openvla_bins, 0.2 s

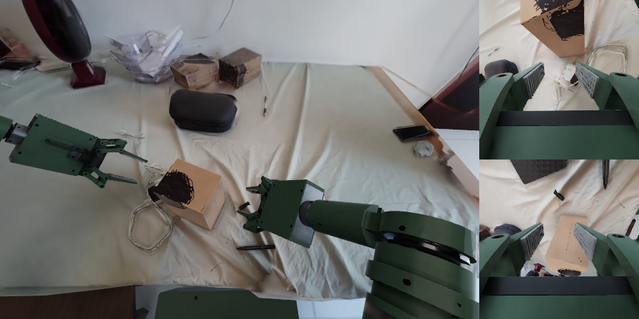R 19 108 462, -39 13 91, -37 88 -28, 53. L -283 30 496, 48 33 81, -37 92 -16, 54. Camera 639, 4 -53 -84

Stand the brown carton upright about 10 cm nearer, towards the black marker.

done
